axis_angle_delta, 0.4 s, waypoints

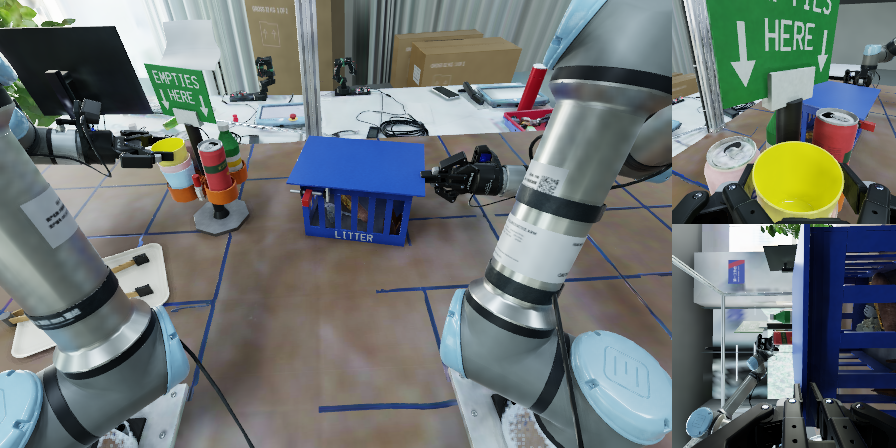R 496 -262 189, 15 99 0, 0 0 -100, 13. L 578 330 249, 36 -89 -29, -93 -38 2, 75. Camera -144 -25 651, 73 -3 -68, -6 -100 -2

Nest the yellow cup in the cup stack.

right position: 0.0 0.0 0.0; rotation: 0.83 -0.54 0.12 0.1; gripper: 1.3
left position: 0.0 0.0 -0.7; rotation: -0.61 0.72 0.34 0.2; gripper: 3.5
